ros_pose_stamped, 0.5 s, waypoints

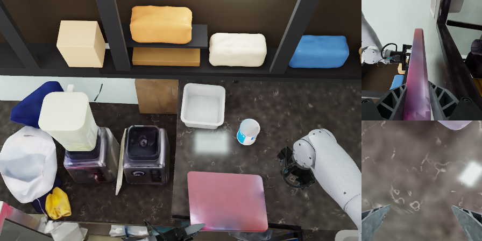R 390 -380 309, 0 1 -100, 85 52 1, 82. L 214 -77 305, 44 -90 2, -6 -5 -100, 24. Camera 25 -7 1437, 45 1 -89, 3 -100 0
right_pose: {position: {x: 0.3902, y: -0.3798, z: 0.3095}, orientation: {x: 0.490, y: 0.872, z: 0.003, w: 0.001}}
right_gripper: {position: 0.0824}
left_pose: {position: {x: 0.2141, y: -0.0771, z: 0.3046}, orientation: {x: -0.185, y: 0.676, z: -0.700, w: 0.137}}
left_gripper: {position: 0.0237}

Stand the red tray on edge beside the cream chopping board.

right_pose: {position: {x: 0.3901, y: -0.3792, z: 0.3088}, orientation: {x: 0.490, y: 0.872, z: 0.002, w: 0.000}}
right_gripper: {position: 0.0826}
left_pose: {position: {x: 0.1988, y: 0.0614, z: 0.3450}, orientation: {x: -0.405, y: 0.552, z: -0.720, w: 0.115}}
left_gripper: {position: 0.0000}
